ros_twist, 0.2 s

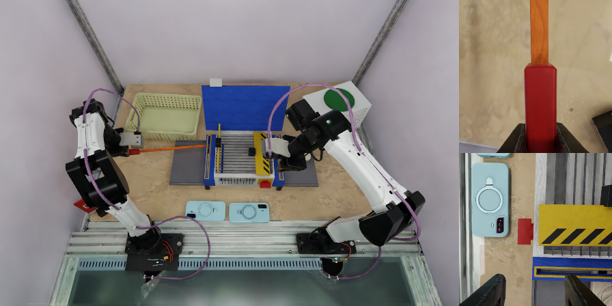R 204 -122 234, 2 40 -92, 100 1 3, 38. L 305 424 133, 7 -10 -99, -98 -18 -5, 16. Camera -166 25 949, 50 1 -87, 0 -100 -1

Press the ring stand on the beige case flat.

right_twist: {linear: {x: 0.071, y: -0.092, z: 0.001}, angular: {x: 0.03, y: -0.06, z: -0.06}}
right_gripper: {position: 0.038}
left_twist: {linear: {x: -0.055, y: 0.060, z: 0.005}, angular: {x: 0.00, y: 0.02, z: 0.21}}
left_gripper: {position: 0.000}
